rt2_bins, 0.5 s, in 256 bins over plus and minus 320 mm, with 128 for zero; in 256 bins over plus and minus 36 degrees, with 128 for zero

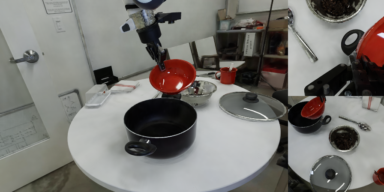R 626 50 226, -8 -29 -95, -92 40 -5, 5. Camera 234 529 400, 66 -62 -42, -72 -69 -12

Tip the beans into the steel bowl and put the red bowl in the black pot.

0 124 158 120 174 138 145 255
